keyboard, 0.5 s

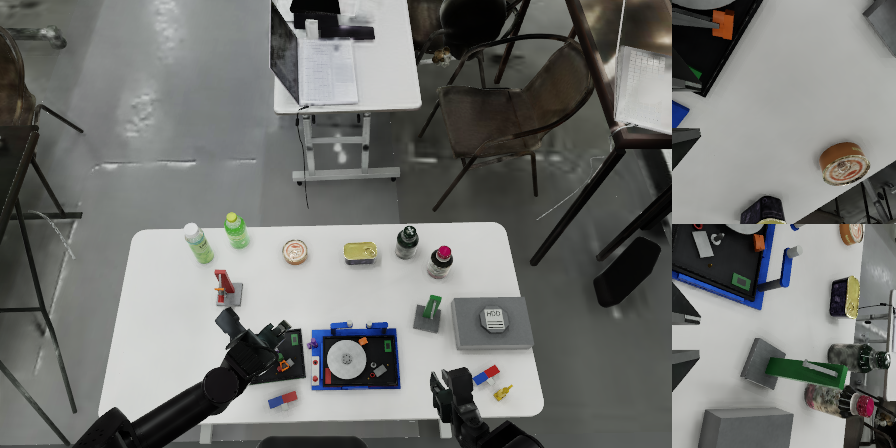R 253 1294 294, -16 64 75, 98 -1 21, 18. L -150 1335 430, 31 75 58, 62 -62 48, 27. Camera 1437, 0 87 49, 100 0 0

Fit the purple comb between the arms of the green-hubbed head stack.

R> x1 L> d37 s7 k2 e8 j18 x1
